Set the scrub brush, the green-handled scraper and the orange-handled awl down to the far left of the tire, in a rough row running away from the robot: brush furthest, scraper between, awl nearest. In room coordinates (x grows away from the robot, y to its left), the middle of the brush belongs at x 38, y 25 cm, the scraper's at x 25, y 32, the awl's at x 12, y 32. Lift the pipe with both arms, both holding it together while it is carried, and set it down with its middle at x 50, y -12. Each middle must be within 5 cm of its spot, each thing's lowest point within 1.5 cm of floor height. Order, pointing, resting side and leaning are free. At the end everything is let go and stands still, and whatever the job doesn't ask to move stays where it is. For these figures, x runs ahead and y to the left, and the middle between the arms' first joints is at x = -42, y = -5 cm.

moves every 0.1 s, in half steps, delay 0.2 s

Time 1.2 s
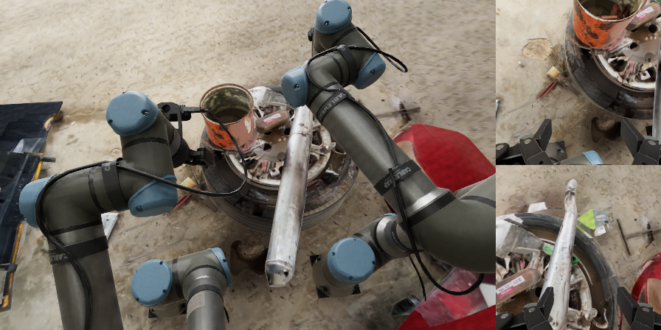C559 R552669426517593532598483495081 L459664346511596526599490495088

R461522574492512486500 L625522432484512489500
R463526575492512486500 L625522434484512489500
R469536572492514486500 L623526434484512489500
R474542569491514484500 L623532434484514489500
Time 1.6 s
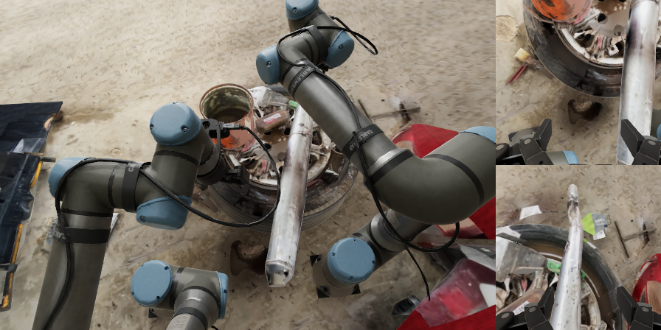C559 R544672439527593526596475489081 L482668333519597515598483489088

R487548554493512484495 L616548439482514487500
R496548544492510486495 L611560444480516484500
R507544528496508489495 L579566463482514485500
R511538518497508491500 L555562475486512487500
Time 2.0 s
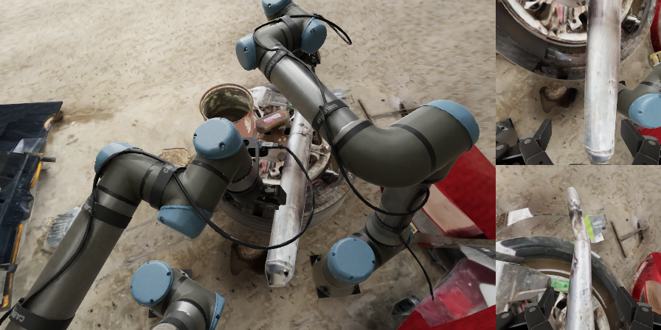C559 R540680451538591518592465482078 L504675321527596502595474483088

R509522508499504496500 L524538490493506493500
R504510503 L511516496
hold
hold
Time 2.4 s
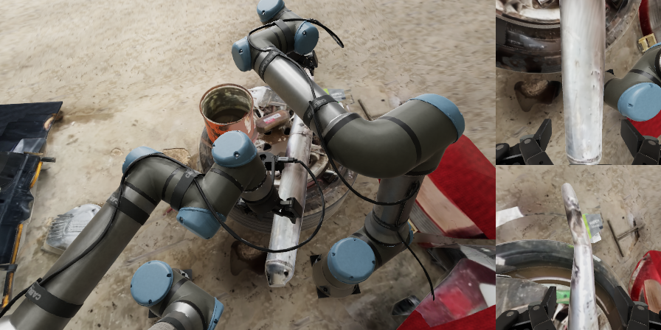C559 R542686454542589515590461480075 L513684317533594493592466479088

hold
R508512503 L504514499
R515524505 L511528498
R525544506 L517552495
R529556509 L523566496
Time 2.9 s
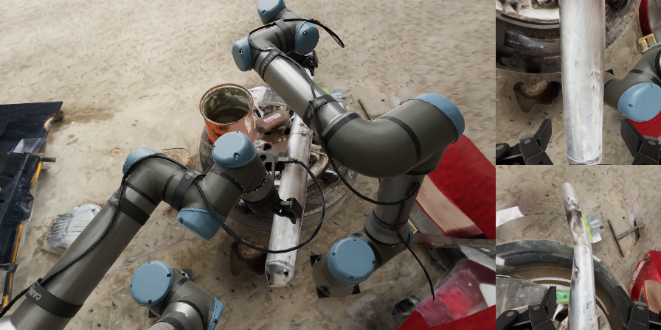C559 R542687454542589515590461480075 L514685317534594493592466479088

R533566510 L525576494
R532568512 L527576495
R527556509 L521564494
R521544508 L517550495
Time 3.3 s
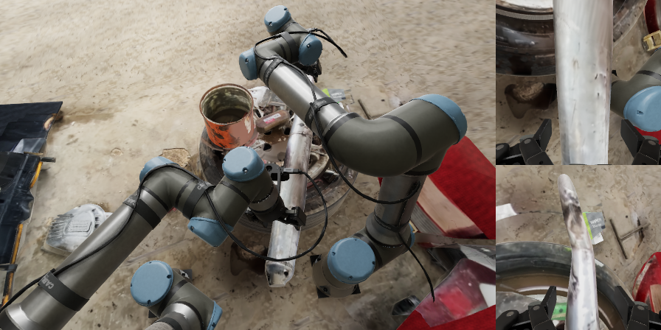C559 R548697456542589515590461480075 L518697316534594493591465479088

R517532505 L513536498
R515530505 L511532498
R510518504500500500460 L506520499498500502460
R504510501500500500460 L502508498498500502460
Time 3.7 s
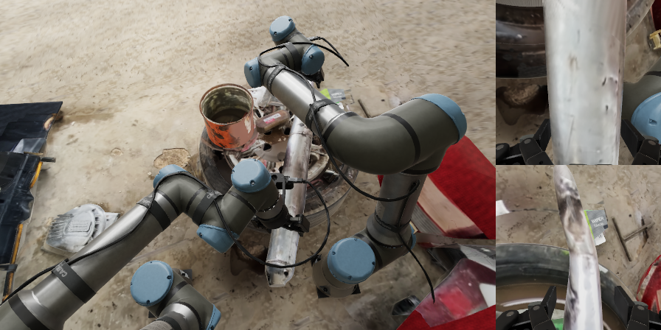C559 R551705457542589515590461480075 L521706316534594493591466479088

R502502500500500500460 L500500500500500502460
R502502500500500500460 L500498500500500500460
R502502500500500498460 L502498500500500500460
R502502500500500498460 L502500500500500500460
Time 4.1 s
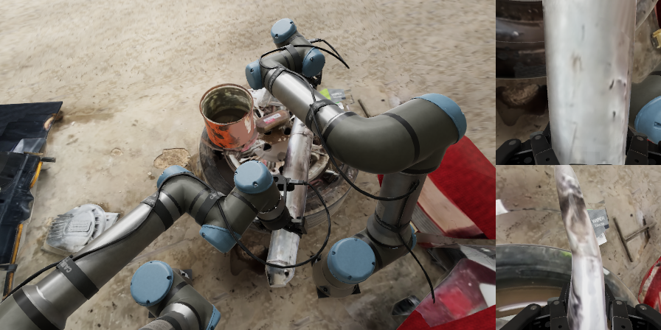C559 R552706457542590515590461480044 L522708315533594492592466479074

R502482500500500498460 L500480502
R502462500 L500462502
R502430502 L497428504
R501408504 L499410506
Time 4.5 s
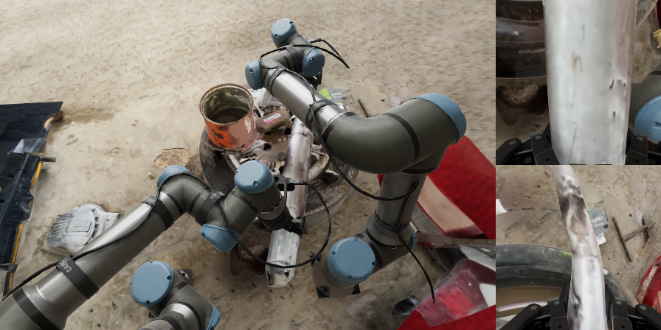C559 R552705457543589515590461480044 L521707315532594492592467479074

R503392507502502502490 L494394509
R505388507 L492392511500502500490
R508396512501506504490 L478400521502506500490
R511406518501508504490 L469408529502510502490
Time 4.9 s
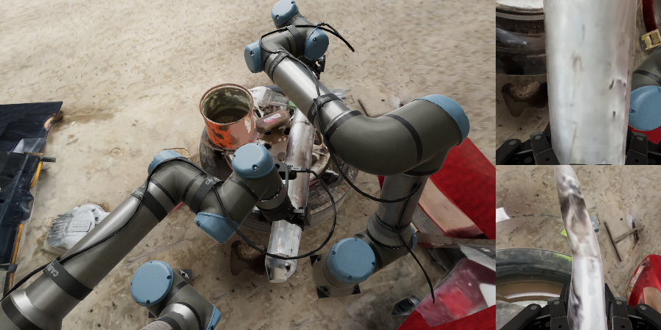C559 R552690458542589515590461479044 L521691316532594492592467479074

R513434520501510504490 L466434533502510502490
R511452518503510505490 L471450529501508504490
R507478509502506502490 L483478517
R503488505 L494488509
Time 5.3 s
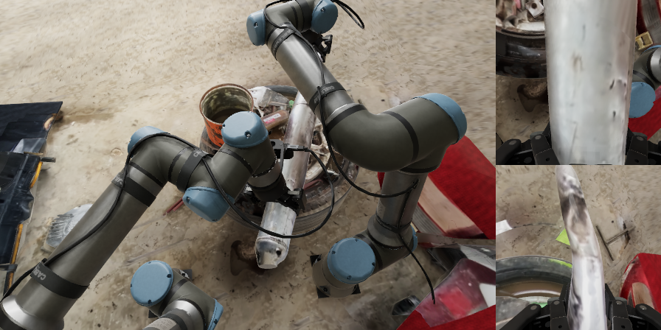C559 R554674461541590513589463475044 L515676321530595490591468474074

hold
L502496502
L502496502
L502496502
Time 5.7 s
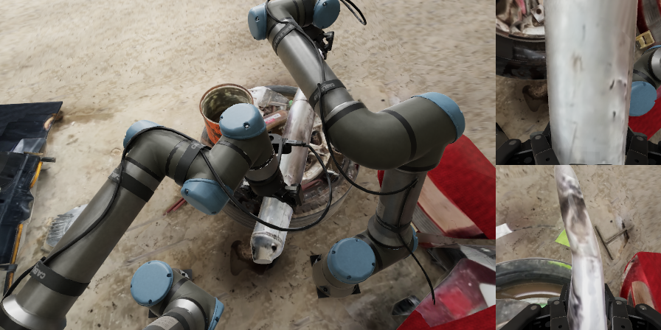C559 R555672462540591513589464473044 L514674322529595490591470473074

L502496502
L500496502
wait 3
R503490507502504502490 L488488512502504500490
R508478512501506504490 L476478524502506502490
R516466525503514507490 L451466548503514507490
R521464530503518509490 L436464562505518509490
R526468537506524511490 L419466581506524511490
R528474537506524513490 L414472589506524511490
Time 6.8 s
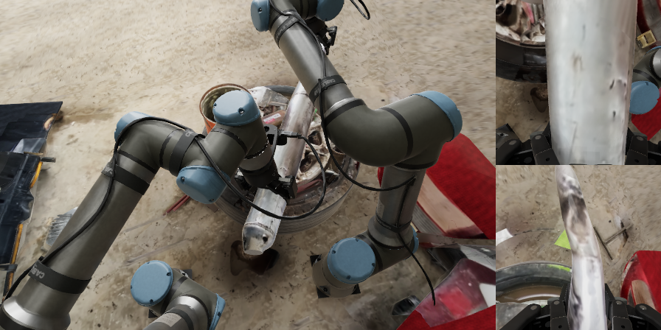C559 R557668464539592511589467468044 L508670328526596490590472467074

R528482539508526514490 L412482596506526513490
R526488537506526513490 L414488599506526511490
R525494533508526514490 L414494601508526512490
R523498532508524514490 L416496601508526512490
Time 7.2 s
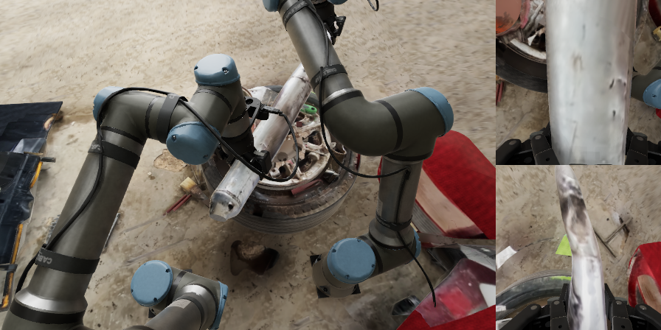C559 R562663471533594509585475453044 L492665344517598490586481453074

R521498530508524512490 L419500604508524512490
R521498530508524512490 L421500606508526512490
R520500526508526510490 L422500608508526510490
R520500524510526510490 L424500611510526510490
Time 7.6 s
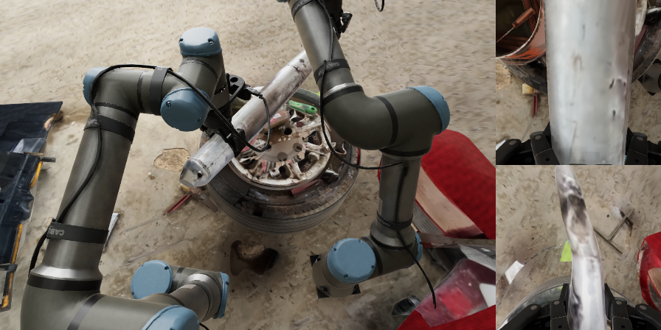C559 R567663477527596509577484439044 L477665363508599493578489438074

R516500523510526510490 L428500611510524510490
R514500523510524510490 L430500612510524510490
R512500522510524510490 L432498614510524510490
R511500520511524508490 L434500614511524508490
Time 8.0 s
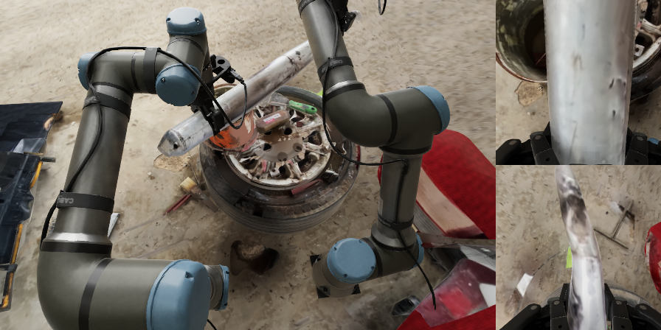C559 R570663481523597511567492426044 L463665383501600499567498426074

R509500518513524508490 L437502615511524508490
R507504517513524508490 L437504617511524508490
R505506519513524508490 L441506620511524508490
R503504519511522506490 L443508620511522506490
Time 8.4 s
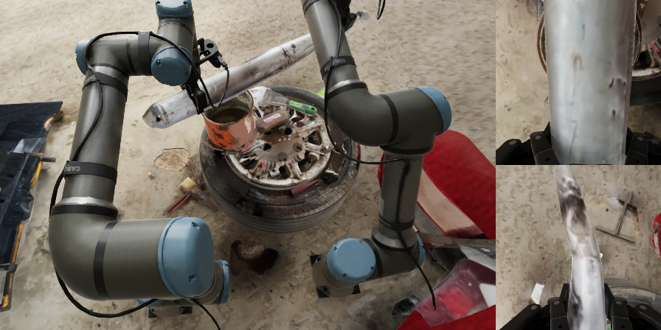C559 R572664485520597514555501417044 L452665405496600506555507417074

R501508520511522506490 L447514621511522506490
R499512520511522504490 L449516619511522506490
R496518524511522504490 L451522621511522506490
R494520525511520504490 L451524621510520504490
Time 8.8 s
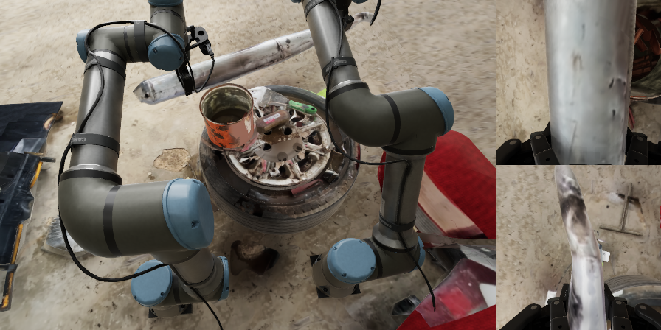C559 R572666489518597518542509410044 L442668427494599513542515411074

R491526529511518504490 L455530620510520504490
R488536532511518504490 L455534618510518504490
R486544536510518502490 L458542616510516504490
R483548540510516502490 L458546616508516503490
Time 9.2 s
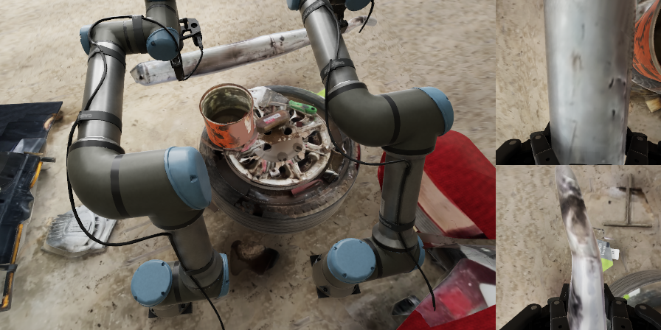C559 R571670493518596522530516406044 L433673449493598521530522407074

R482558546508514501490 L461558611508514501490
R479564549508512501490 L463564609508512501490
R479574553506510501490 L464574601506510501490
R478578555506510501490 L464574601506508503490
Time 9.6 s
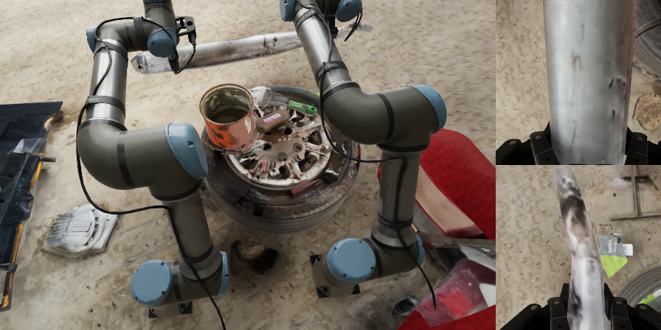C559 R568680501519595526520522405044 L426682471494596526520527406074

R476582559504508501490 L465578597504508503490
R476580559504508501490 L465578599506508501490
R476582557506508501490 L467580598506508501490
R476584557506508501490 L467584596506508501490
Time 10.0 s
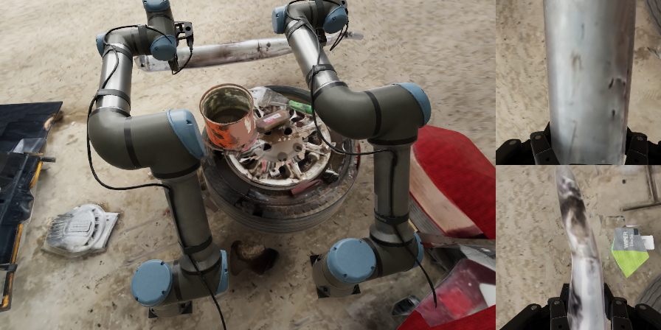C559 R564694511520594527515525404044 L421697489495595529515530406074

R479592553506508499490 L471590588504508501490
R479598549504508501490 L472596580504506501490
R483606542504506501490 L476606569504506501490
R483612538 L477612561
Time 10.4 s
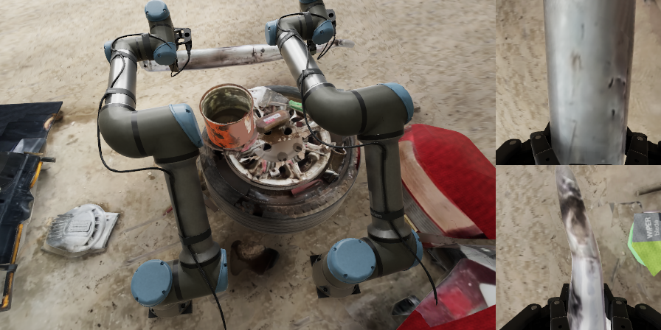C559 R560711520521593529510527404044 L416713506497595532510533406074

R487618530502502500490 L482618546
R492626523502504498490 L486622534502502500490
R494620513 L491614519
R496610510 L492608511
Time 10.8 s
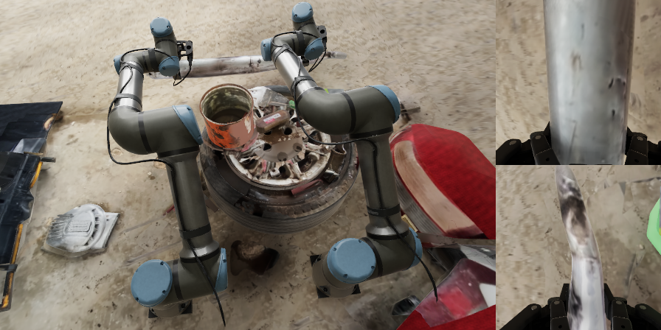C559 R557732527522593530507529405043 L413735516497594534507534406074

R497582506 L495580505
R499562504 L495562503
R500528502 L496528501
R500512502 L496512501
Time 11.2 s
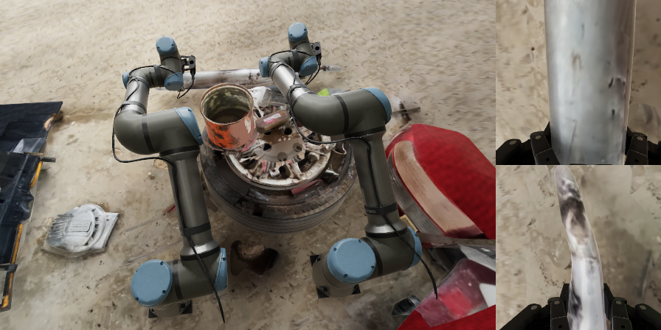C559 R556750528523593530506529405043 L412753519498594534507534406074

L496498501
L496498501
L496496501
L496496501
L496498499
hold
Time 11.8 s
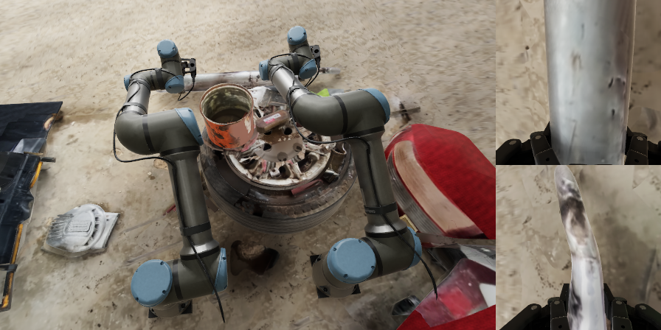C559 R556753529522593530506529405043 L412756519498594534507534406074

R500500500500500500533 L496498499500500502514
R500500500500500500533 L498496500500500502514
R500500500500500500533 L496496499500500502514
R500500498500500500527 L500498500500500500509
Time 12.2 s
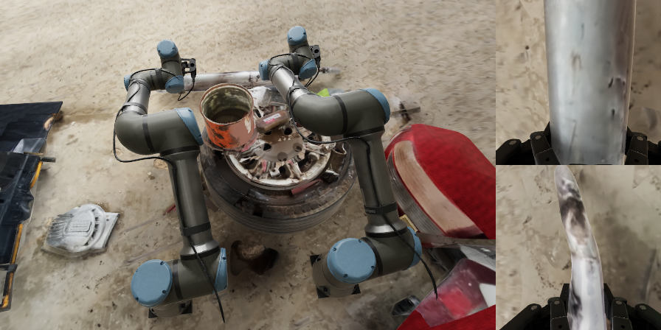C559 R556753529522593530506529405046 L412756519497594534507534406076

R500500498500500500514
hold
hold
hold
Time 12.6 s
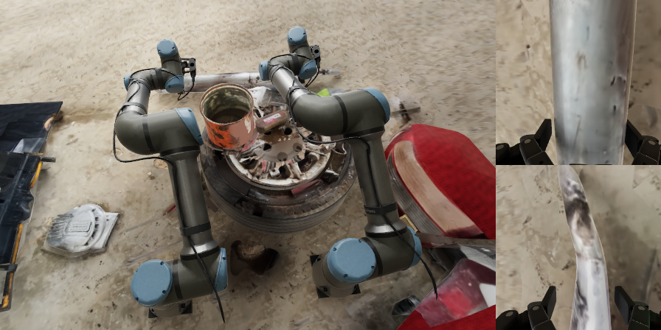C559 R556753529523593530506530405076 L411755519497594534507535406088

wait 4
R499476494 L502476490
R500450486 L501450482
R502408476 L504410466
R502388468 L503390460
R505370462500498502500 L508372453
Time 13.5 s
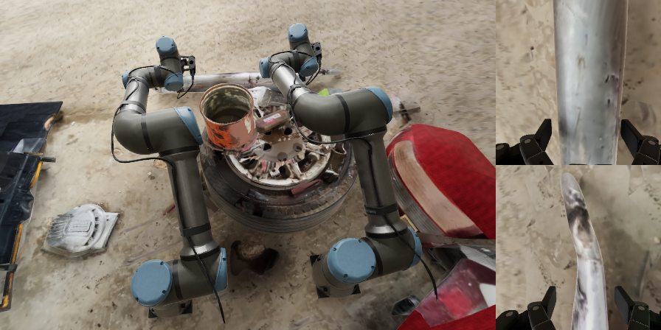C559 R557747527523593530506529405076 L412749517497594534507534406088

R507368461 L512372453
R517370458498490502500 L524372453498498498500
R530374454496484501500 L534374455
R545382451493474505500 L552378458496494497494
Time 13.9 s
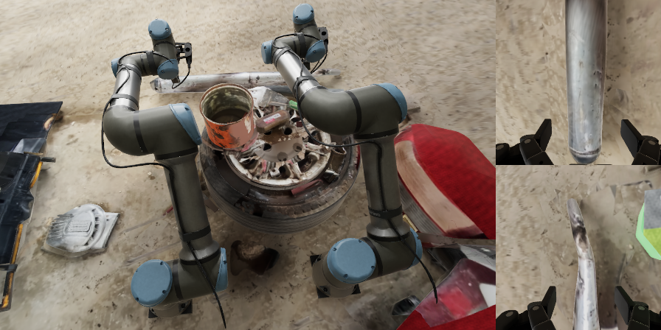C559 R558724520521593530507529405076 L413726508497594534507534406088

R556386449493470507500 L562380460498492498494
R566394445493464507500 L577390465496490497490
R571396441493462507500 L587394466497490495500
R572406433495458507500 L601406469495488495491
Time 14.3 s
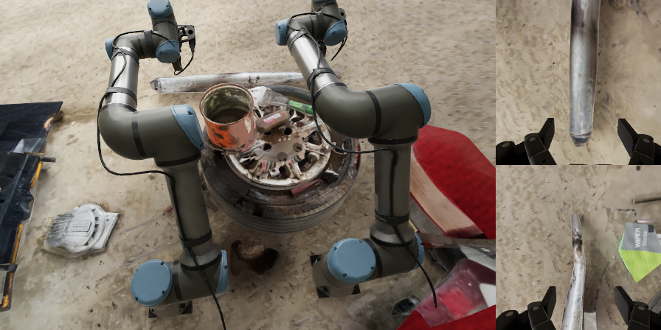C559 R566702511514595529522526406076 L423704501497595532512532406082

R573410427497456506500 L607416466495486495495
R572422413500454502500 L613430457494486497493
R571432405500452500500 L613440446492488497500
R569444394500452498500 L614454430490488496495
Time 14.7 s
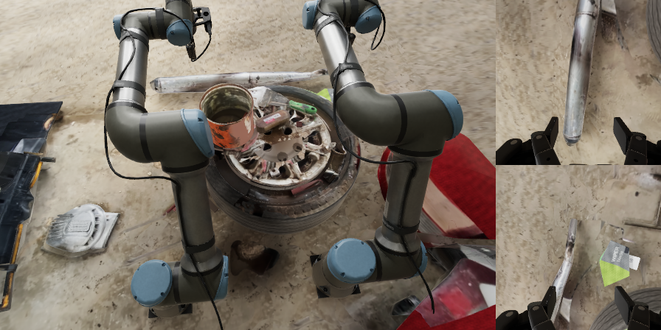C559 R580684498502596528546524414076 L441687494497596529520529406073

R568450390503450496500 L613464424490488496500
R565460385505452495500 L610478414490490496500
R563466383505452495500 L607486411490490496500
R559472380505452493500 L602496404489490496500
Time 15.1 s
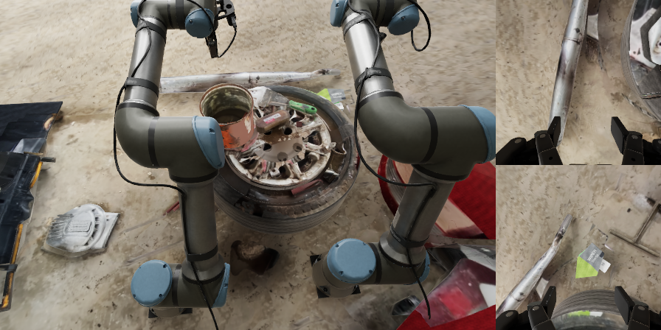C559 R592674479495596529570524433076 L462678481498597523528523407068

R560476378505452493500 L601500400488490498500
R558476378508452491500 L599506397488492498500
R560476378508452491500 L599508397488492498500
R558478378510452492500 L597510397488492498500
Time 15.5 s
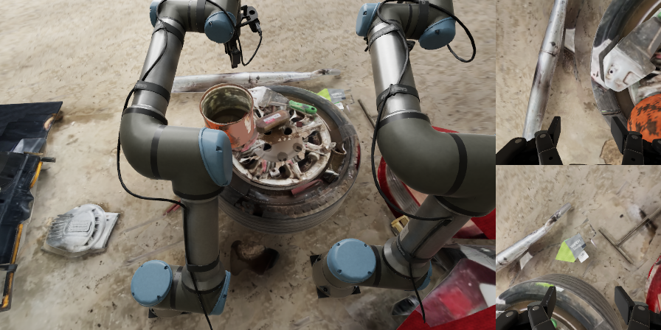C559 R604668456490595530588522459076 L481677464498599516534516407067

R560478378510454492500 L597510397488492498500
R557478380510454492500 L597510397488492498500
R557478382510456492500 L597512397488492498500
R547484405507462493500 L589524396488492498500
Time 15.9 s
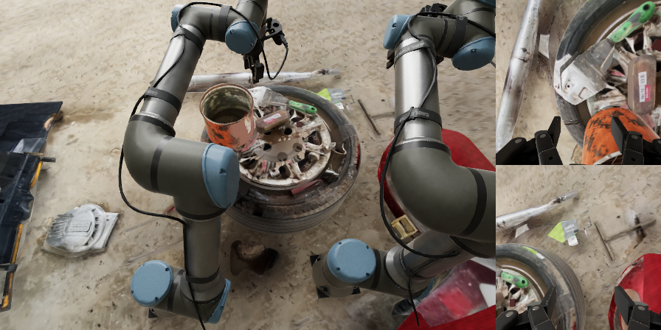C559 R615664433486594532598519489076 L499678445499600509539509408067

R537488425505472493500 L581536396488492498500
R519494463503484496500 L546552425490494498500
R507498483502494498500 L516558454494498499500
L497542483
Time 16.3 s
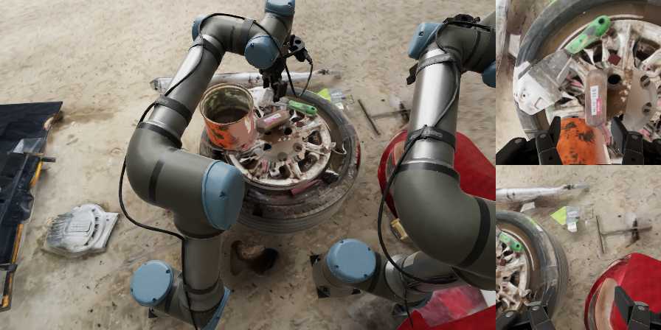C559 R623661417483593532598514511076 L514683426500600502544502410067

L499516494
hold
hold
hold
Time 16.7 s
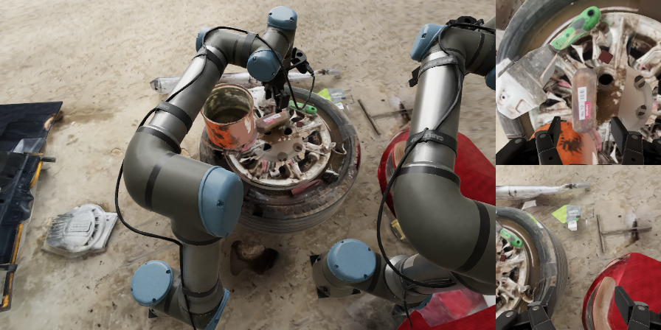C559 R623661415483593533598513513076 L515689422500600500545500410067

hold
L500520500
L500536500
L500568498
L502582498
L500588498
L502578500
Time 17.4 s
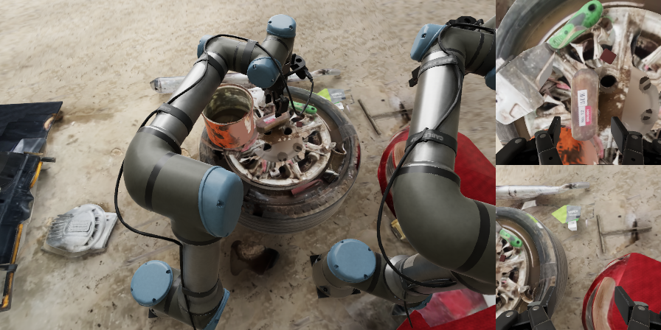C559 R623661416483593533598513513076 L515696422500600500544500410067

L500562500
L500550500
L500528498500500500460
L500514498500500500460
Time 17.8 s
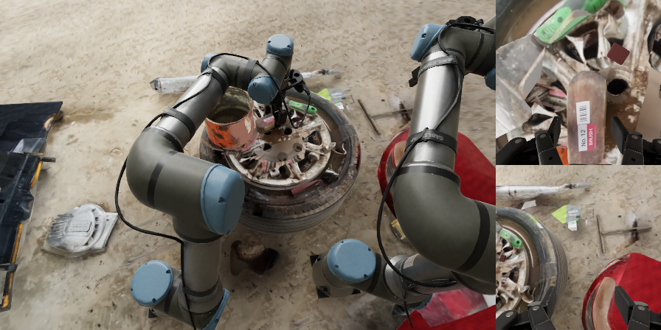C559 R623661416483593533598513513076 L515709422500600500544500410067

L500504500500500500460
L500502500500500500460
L500502500500500500460
L500502500500500500460
